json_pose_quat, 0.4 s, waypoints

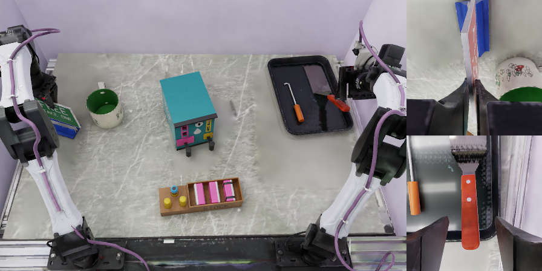R 467 -473 127, 61 6 -79, 8 -100 -2, 60. L 420 448 142, 6 16 -99, 94 -35 0, 5. Camera -174 22 975, 50 -3 -87, -2 -100 3
{"right": {"position": [0.467, -0.473, 0.127], "rotation": [0.020, -0.945, -0.033, -0.324], "gripper": 0.060}, "left": {"position": [0.420, 0.448, 0.142], "rotation": [0.049, -0.819, -0.568, -0.069], "gripper": 0.005}}

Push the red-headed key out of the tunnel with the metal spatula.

{"right": {"position": [0.468, -0.473, 0.128], "rotation": [0.018, -0.946, -0.034, -0.322]}, "left": {"position": [0.425, 0.456, 0.140], "rotation": [0.052, -0.809, -0.580, -0.075], "gripper": 0.000}}
